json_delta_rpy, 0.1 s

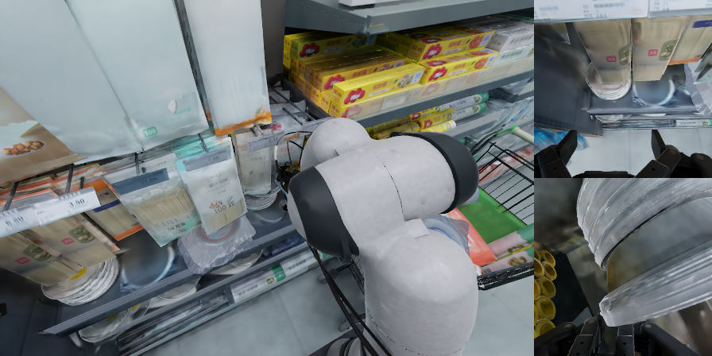R 651 -405 179, 95 7 -29, 8 88 47, 18. L 353 352 407, 50 -1 -86, -2 -100 0, 89. Camera 68 -83 856, 62 -27 -74, -41 -91 -1

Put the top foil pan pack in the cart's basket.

{"right": {"position": {"x": -12.0, "y": -0.9, "z": -0.2}, "grip": 0.00}, "left": {"grip": 1.00}}
